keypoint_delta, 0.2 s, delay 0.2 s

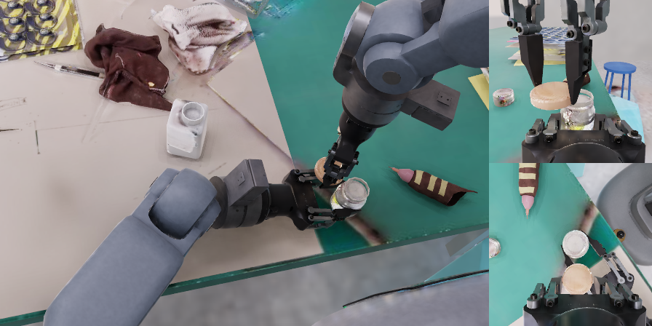R 223 753 393, 0 100 0, -37 0 -93, 45. L 270 821 377, 92 34 22, 24 0 -97, 45. Camera 852, 10 88 46, 99 -12 0

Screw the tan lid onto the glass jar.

R521503493484501457518501541 L500500500489500544511500456
